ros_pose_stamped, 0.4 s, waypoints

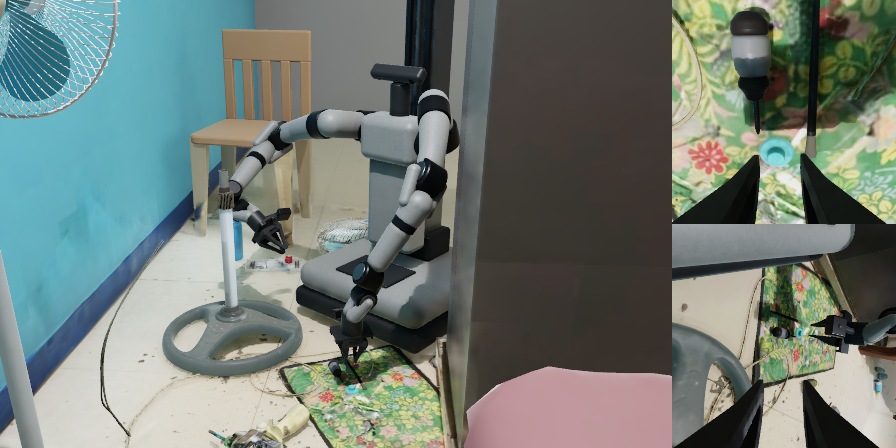R 285 -196 273, -12 80 -59, 18 60 78, 25. L 384 152 79, -4 -8 -100, -86 51 -1, 26. Camera 1560 1132 1021, -71 -62 -34, -66 75 0
right_pose: {position: {x: 0.2849, y: -0.1963, z: 0.2733}, orientation: {x: -0.056, y: -0.889, z: -0.445, w: 0.095}}
right_gripper: {position: 0.0247}
left_pose: {position: {x: 0.3840, y: 0.1518, z: 0.0793}, orientation: {x: 0.495, y: -0.868, z: 0.025, w: 0.036}}
left_gripper: {position: 0.0259}

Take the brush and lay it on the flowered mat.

finished: true
